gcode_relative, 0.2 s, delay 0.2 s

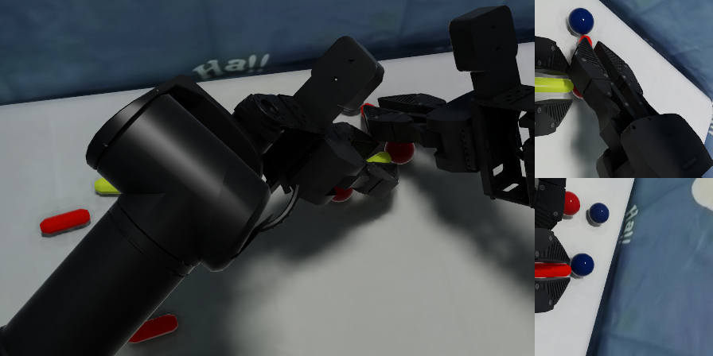R 505 -201 32, 63 33 -70, 29 -94 -18, 18. L 450 -175 31, 17 -60 -78, -95 -32 4, 30. Camera 147 34 761, 39 -11 -91, -27 -96 0

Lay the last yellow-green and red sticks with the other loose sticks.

T1 G91 G1 X0.0 Y0.0 Z0.0 A0.0 B0.0 C0.0 S0.0
T2 G91 G1 X-0.1 Y-0.6 Z0.0 A0.0 B0.0 C0.0 S26.3
